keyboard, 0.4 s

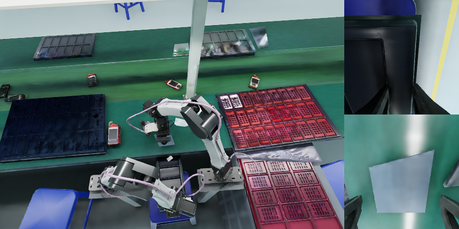R -55 903 422, 1 99 -13, -14 13 98, 90. L -6 1007 86, 1 100 -1, 10 -1 -99, 26. Camera 938, -1 85 53, 100 1 0

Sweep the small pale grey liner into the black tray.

R> f11 w2 L> x26
